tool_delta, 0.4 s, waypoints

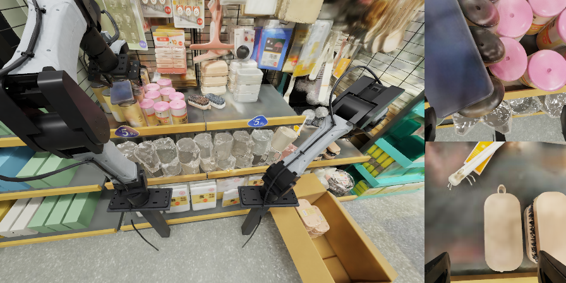R 605 537 576, -2 82 57, 99 -6 12, 69. L -290 249 506, 0 88 47, 100 -2 3, 98. Camera 469, 2 72 69, 100 -2 0

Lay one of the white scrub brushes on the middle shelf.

R566370382499503493511 L500500500500500500500
